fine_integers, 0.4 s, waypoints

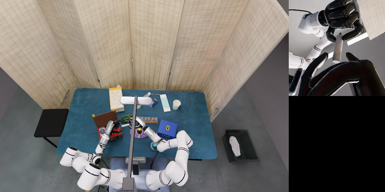R 381 76 258, -33 87 36, 94 30 14, 13, tips -20 104 108, -41 117 136, -43 79 93, -54 79 74, -68 84 61. L 369 112 266, -3 -98 18, 86 6 50, 32, tips 31 93 119, 53 122 136, 49 78 87, 63 78 74, 72 83 55. Camera -123 -33 1402, 56 -2 -83, 0 -100 2
38131,7583,25805,-6478,-11198,-11812,1326,-2007,10447,10758,-4117,11701,13557,-4286,7943,9261,-5440,7912,7440,-6834,8409,6129,36857,11154,26570,12743,6960,-8837,3177,3120,9338,11941,5338,12239,13551,4945,7797,8659,6312,7799,7365,7213,8347,5461

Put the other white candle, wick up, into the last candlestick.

38156,7564,25776,-6525,-11165,-11833,0,-2010,10445,10764,-4117,11703,13558,-4281,7941,9253,-5431,7910,7426,-6834,8409,6129,36556,12262,26756,12742,6981,-8856,3863,3098,9377,11897,5335,12171,13533,4944,7797,8658,6311,7799,7365,7210,8346,5457
